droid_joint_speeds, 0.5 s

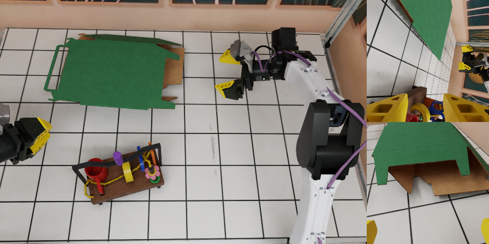R joints 2 134 108 -40 -66 -63, 511 -161 127, 18 91 -38, 98 -20 -1, 92. L joints 22 77 42 -21 59 -33, 319 284 158, 59 -68 -43, 21 -39 90, 33. Camera 1 -4 859, 44 -5 -90, -3 -100 5

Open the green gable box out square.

[0.00, 0.00, 0.01, -0.01, 0.00, 0.00, 0.00, 0.07, 0.74, -0.14, 1.50, 0.27, -0.84, 0.64]
